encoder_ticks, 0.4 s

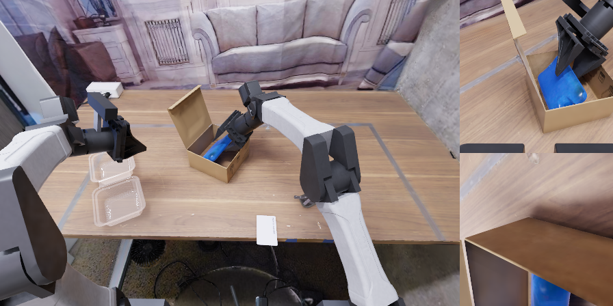R joints 22 145 133 -45 -23 59, 501 67 73, 31 55 -77, -38 -67 -63, 45. L joints 22 90 69 -29 57 44, 390 271 165, 63 -65 -42, -71 -70 1, 0. Camera -62 24 622, 69 1 -72, 1 -100 -1
2304,3693,3556,1533,1782,2717,45,2296,3077,2829,1722,2695,2553,0

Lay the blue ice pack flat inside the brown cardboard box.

2311,3706,3600,1448,1809,2709,51,2296,3077,2829,1722,2695,2553,0
